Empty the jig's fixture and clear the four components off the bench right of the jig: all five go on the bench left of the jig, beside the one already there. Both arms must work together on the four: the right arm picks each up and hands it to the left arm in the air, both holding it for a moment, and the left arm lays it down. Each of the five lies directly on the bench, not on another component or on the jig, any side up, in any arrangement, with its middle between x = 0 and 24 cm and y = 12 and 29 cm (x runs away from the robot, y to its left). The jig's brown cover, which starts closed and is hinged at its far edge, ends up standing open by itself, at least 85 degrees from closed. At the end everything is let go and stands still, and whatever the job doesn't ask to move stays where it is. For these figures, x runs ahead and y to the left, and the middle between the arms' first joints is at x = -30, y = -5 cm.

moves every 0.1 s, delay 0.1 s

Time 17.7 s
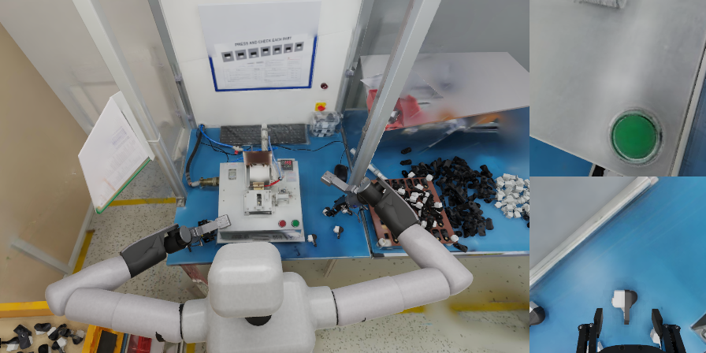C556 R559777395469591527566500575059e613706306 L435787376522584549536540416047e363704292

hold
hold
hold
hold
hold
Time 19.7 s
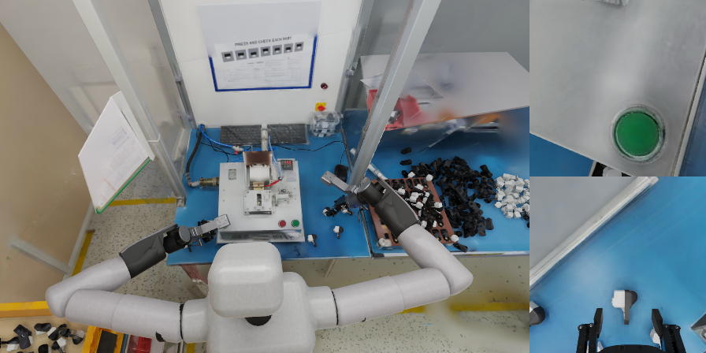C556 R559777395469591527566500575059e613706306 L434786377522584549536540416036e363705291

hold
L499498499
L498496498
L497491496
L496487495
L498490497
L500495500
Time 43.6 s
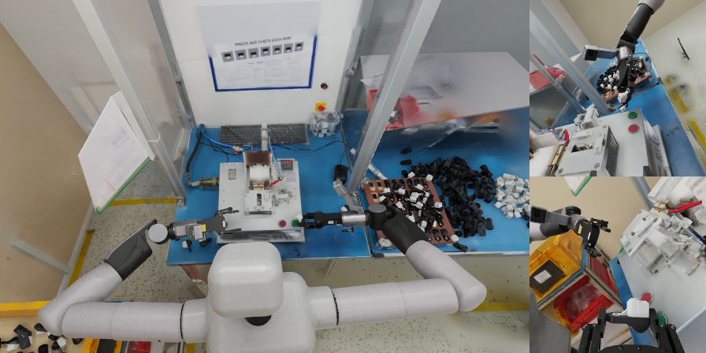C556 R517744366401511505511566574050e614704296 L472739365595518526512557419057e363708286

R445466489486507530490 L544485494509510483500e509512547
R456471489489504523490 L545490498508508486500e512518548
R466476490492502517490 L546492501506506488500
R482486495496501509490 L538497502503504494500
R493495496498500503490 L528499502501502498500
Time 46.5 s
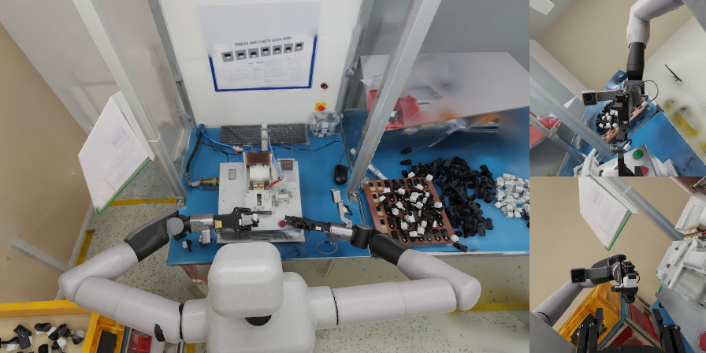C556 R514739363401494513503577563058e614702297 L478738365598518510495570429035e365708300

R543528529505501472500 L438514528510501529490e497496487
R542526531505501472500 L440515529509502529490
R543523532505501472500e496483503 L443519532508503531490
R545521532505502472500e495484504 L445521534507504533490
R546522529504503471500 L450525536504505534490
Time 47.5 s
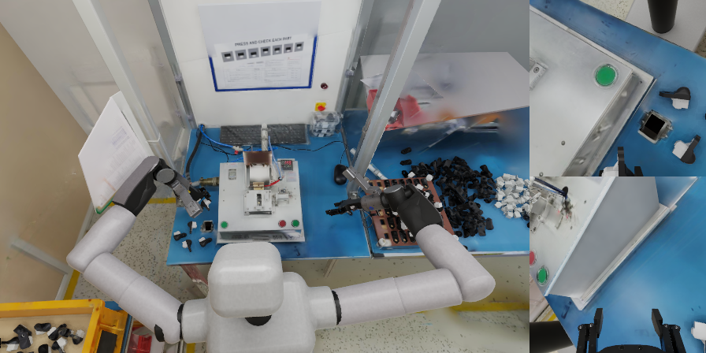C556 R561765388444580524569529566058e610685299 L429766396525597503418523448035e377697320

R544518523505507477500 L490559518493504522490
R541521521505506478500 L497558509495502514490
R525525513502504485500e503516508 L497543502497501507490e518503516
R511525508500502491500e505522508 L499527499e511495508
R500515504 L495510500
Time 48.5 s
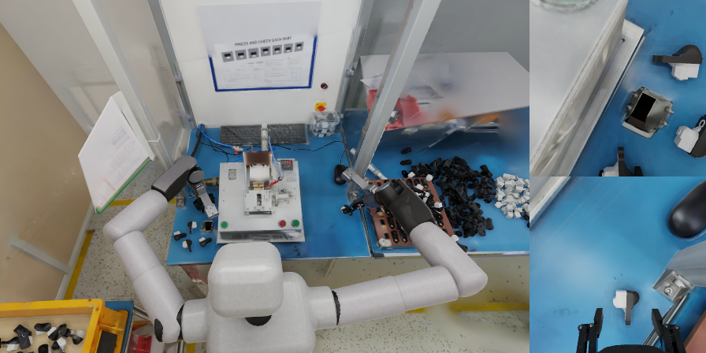C556 R578777397476592532580500560058e612692303 L427790401502600495413499451035e392698336

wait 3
R499508502501501501500 L499500501500499500514
R498516504 L499500501500499500511
R496521504 L500493500500500500509
R495522504 L500486500e505480499
R496520502 L500475501e506473498
R498516500e499505507 L496468502
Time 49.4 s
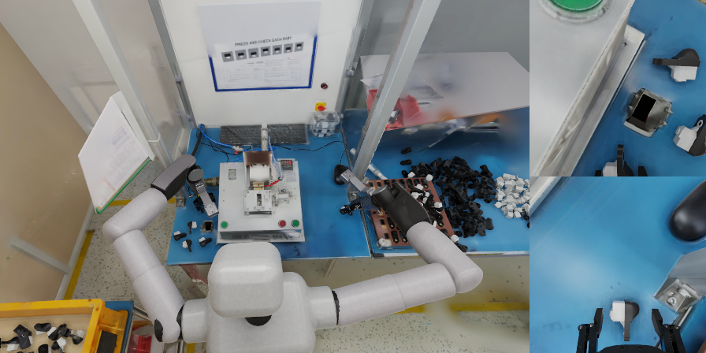C556 R576786400475591534581500559058e611694305 L427785402503600495413500450045e393694336

R498511501e500505505 L498471502
R498509501 L500478501
R499506500 L500488500e503487498
R500502500 L500495500e503490499
hold
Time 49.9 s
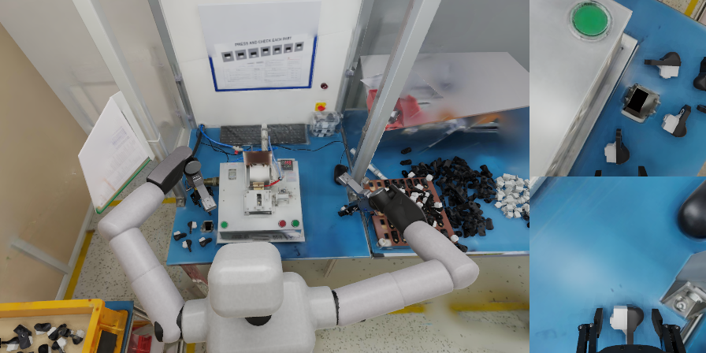C556 R576790400475591533581501559058e611695308 L426776402502600496413500450045e394687334

hold
hold
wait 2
R499500500500500500460 L500493499501499497525
R500500500500500500460 L500485498501498494525
R500500500500500500460 L500476491504494489517
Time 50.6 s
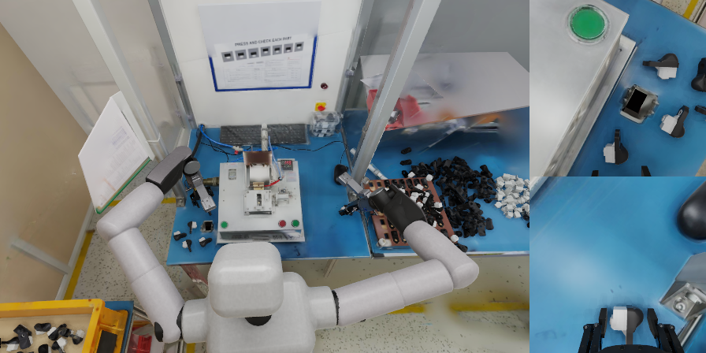C556 R576789400475591533581500559035e611695308 L427773401506600496414503449066e391686330

R500500500500500500466 L500472485507492486500
R500500500500500500466 L504472477508491483500e460493453
R500500500500500500466 L509473472508490480500e460501447
R501488498 L514477469506490479500
R502476497 L518479469505491478500
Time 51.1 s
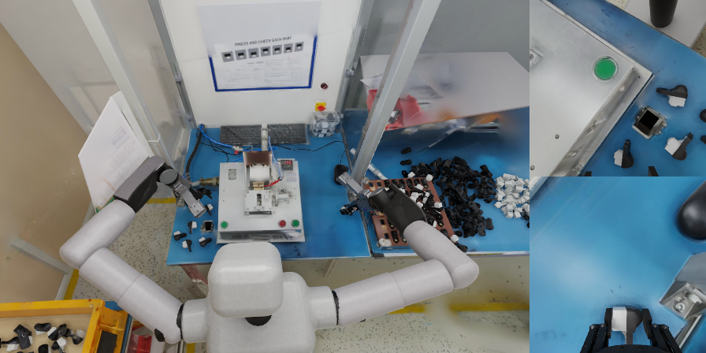C556 R577788400476591532581500559035e612697306 L430761390536593511429534439070e375686312

R485460493499498509490e509519479 L524480470503493477500
R470450488498496517490e509527478 L527480472502493476500
R454452485498495524490 L530481475500494476500
R446459483498494527490 L533481475499495476500
R442466480497495529490 L535482478499497477500e492524477
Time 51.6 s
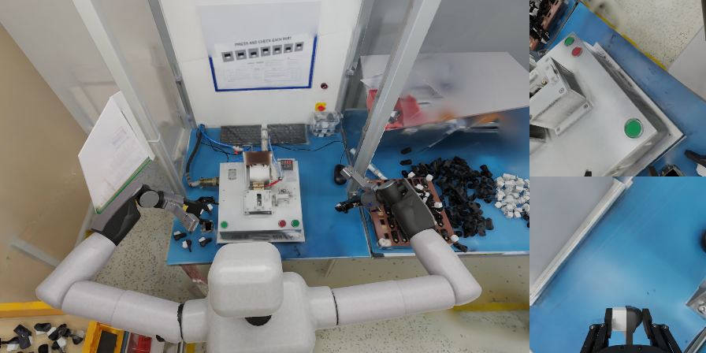C556 R561769392448582525572526564035e614708298 L445750376569570518457560433070e365695293

R440468480497495530490 L536484478498497477500e494522482
R441470478497496531490e496537491 L537485481497498477500
R443473476497497530490e495534490 L538486481496499478500
R445475475497498530490 L539488483496499478500
R445475474497498531490 L540489484496500479500
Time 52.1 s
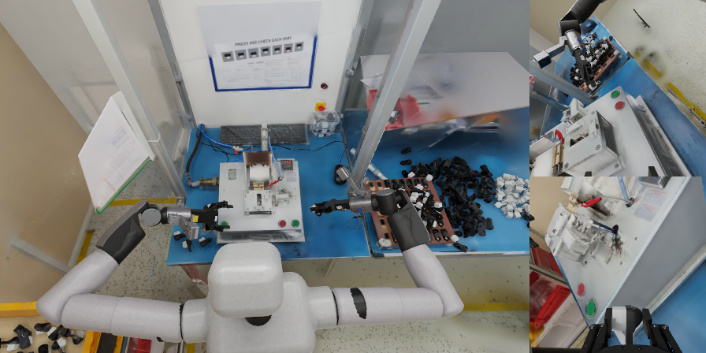C556 R532753381412544517544561566035e612729293 L464741368591537519486570429070e363702289

R445471475497500532490 L540490486495501480500
R446469474497501532490e480544480 L541490488495501480500
R446467473498501531490e477541479 L541492490495501481500e505510528
R448469472498501529490 L541495491496501483500e507514532
R457472477498500522490 L542497496497501488500
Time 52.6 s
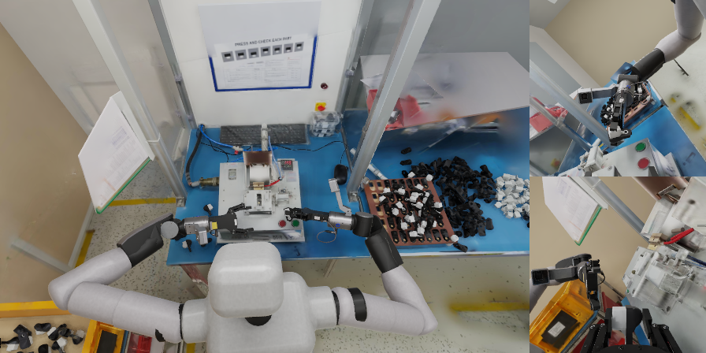C556 R505737370402492519506577564035e603750286 L484734363598504518511565425070e365704299

R467478482498500515490 L542500499498501492500
R483487491500500507490 L531501501500501497500
R494494495500499503490 L521502501
R500498499 L514501504
L513501503
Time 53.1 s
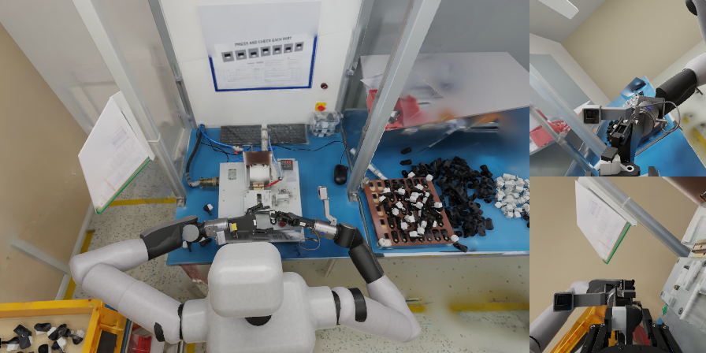C556 R496732366404480519497578563035e596758283 L498733363599498517514563424070e370707311

L507501502e503506505
L503501501e500505501
hold
hold
hold
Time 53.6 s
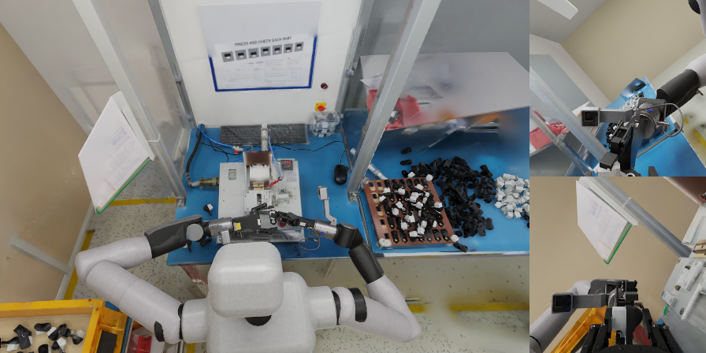C556 R496731366404480519496578563035e596758283 L500734364599498517514563424070e371708314

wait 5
L499500500500500500460
L500500500500500500460
L500500500500500500460
L500500500500500500460
L500500500500500500460
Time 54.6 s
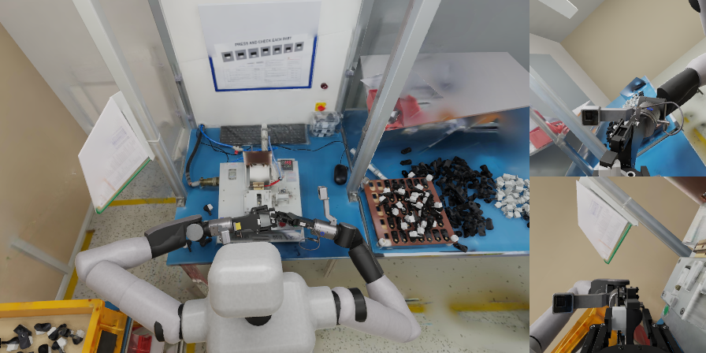C556 R496731366404480519496578563035e596758283 L500734364599498517514563424051e371708314

L500500500500500500460
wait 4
R500500500500500500514
R500500500500500500509
R508502498500500500507 L485500498
R517504497 L471501495500500502490
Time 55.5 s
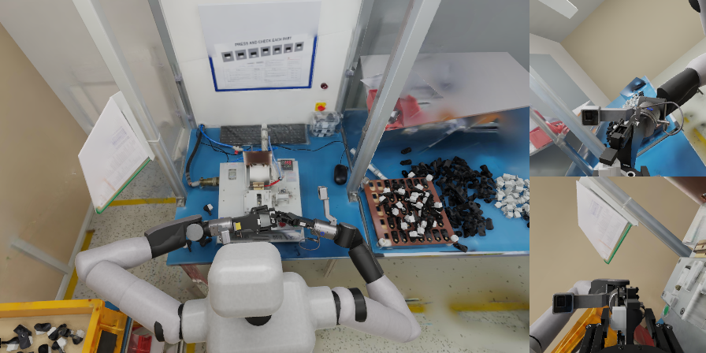C556 R497731365404479518495577563043e597757281 L498734363599498516514563424051e370707310

R531508496 L453506502500499512490
R540509494 L443508507500499520490
R545506494 L437508519502498524490
R545501494 L438511526503498527490e493498472
R536500496 L440514530502498529490e498498488
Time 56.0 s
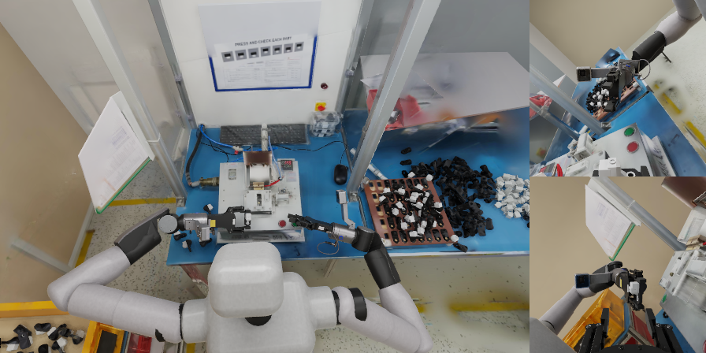C556 R516731361404478518494577563043e600752273 L471741368593534516489564424051e364704295

R526502498 L441515531502499529490
R513502499 L441519531501500530490
R504502500 L443520532500501531490
L444524531499502531490
L445526530498502531490
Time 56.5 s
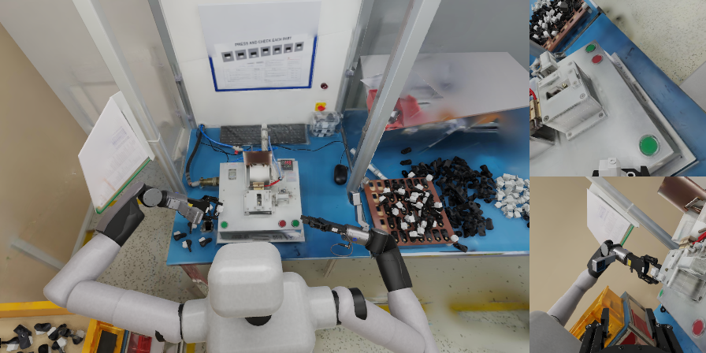C556 R523731360404479519496578563043e601749269 L441753383561578515455549425051e366699300

L446532527496502531490
L448535525495502531490e518490537
L451542522494503530490
L456547519494503529490
L470553511495502523490
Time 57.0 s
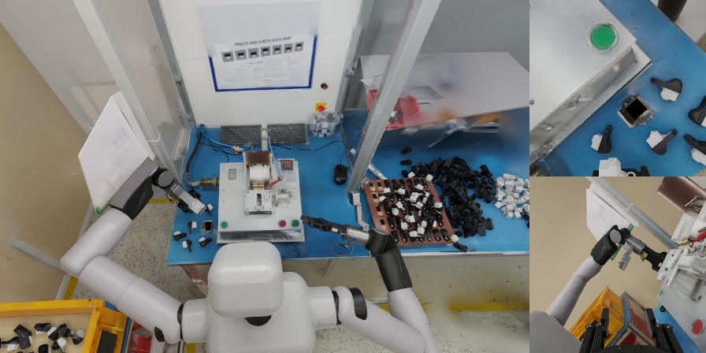C556 R523732360404480519496578563043e601749269 L415773396511599507435513425051e374695316

L484555504496501517490e520501528
L494541499497501508490e515499518
L498524498498501503490
L499509499
L500504499
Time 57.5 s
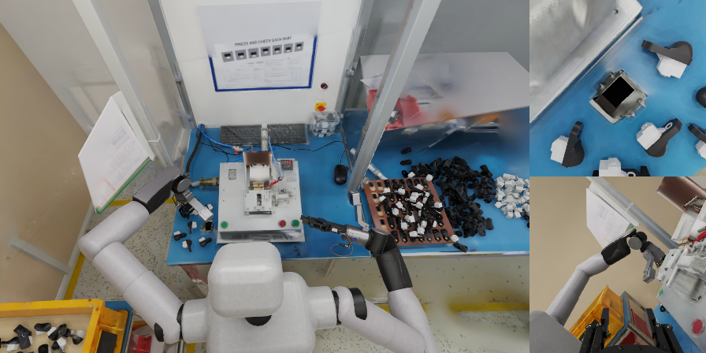C556 R523732360404480519496578563043e601749269 L411789397497600504433501426051e381695325

hold
hold
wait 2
L500501499500500500514
L500501499500500500511
L500489499500500500510
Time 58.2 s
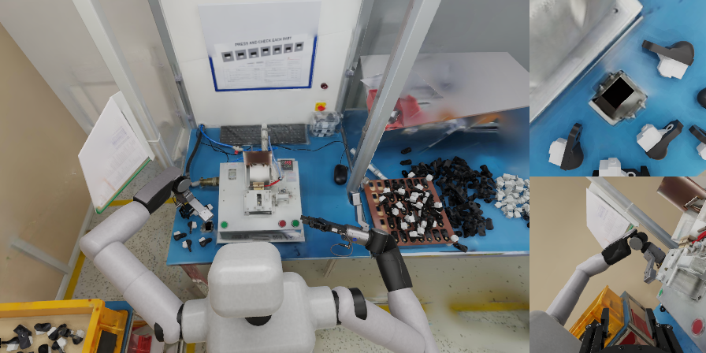C556 R523732360404480519496578563043e601749269 L411790397497600504433501426059e381694324

L500478499e502484497
L502461501e502476494
L501450501
L502455502
L502465502
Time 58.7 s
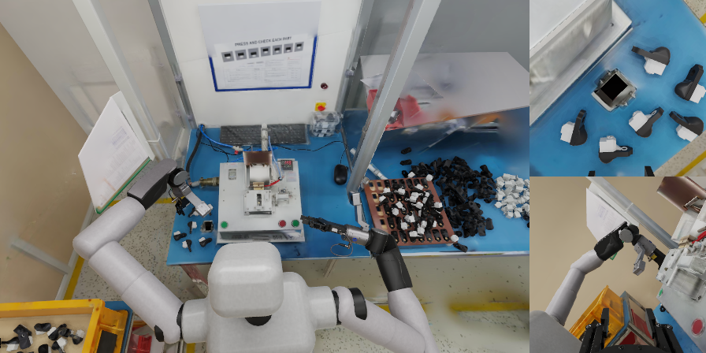C556 R523732360404480519496578563043e601749269 L410773396496600504433500426061e381687322

L501482501e504487497
L501492501e504490499
L500498500
L501498500
L502499500
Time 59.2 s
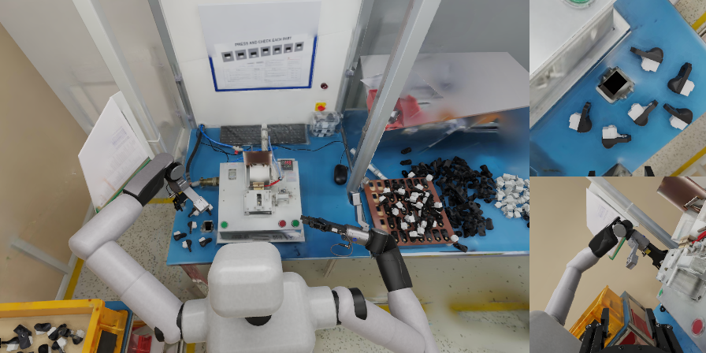C556 R523732360404480519496578563043e601749269 L410769397496600504433500426061e382683321

L502499500
hold
hold
hold
hold
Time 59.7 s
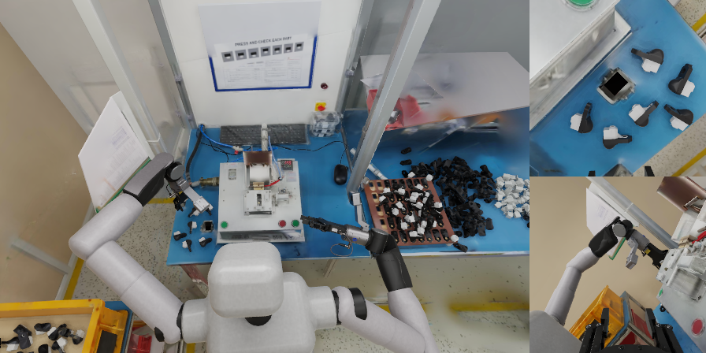C556 R523732360404480519496578563043e601749269 L411768397497600504433501426061e382683321

hold
hold
hold
hold
hold
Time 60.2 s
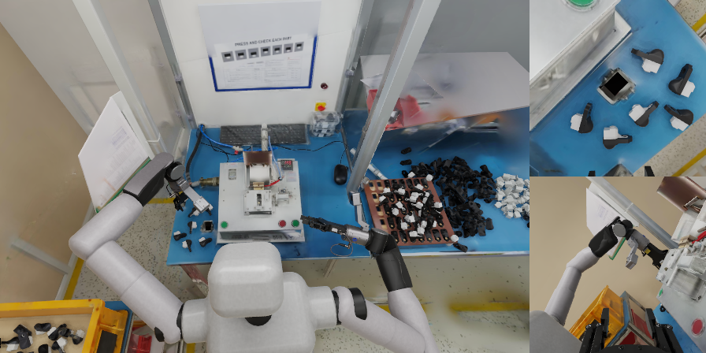C556 R523732360404480519496578563043e601749269 L411768397497600504433501426061e382683321

hold
hold
hold
hold
hold
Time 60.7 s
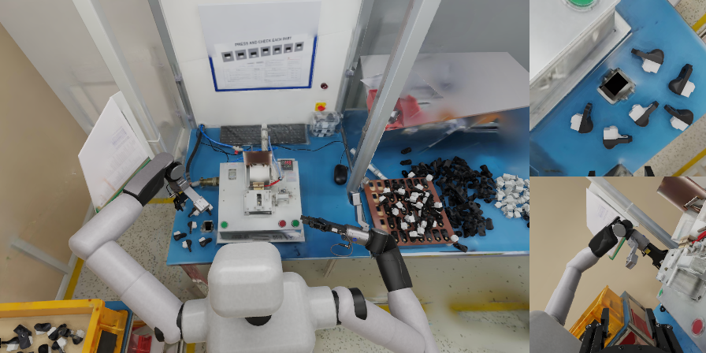C556 R523732360404480519496578563043e601749269 L411768397497600504433501426061e382683321

done
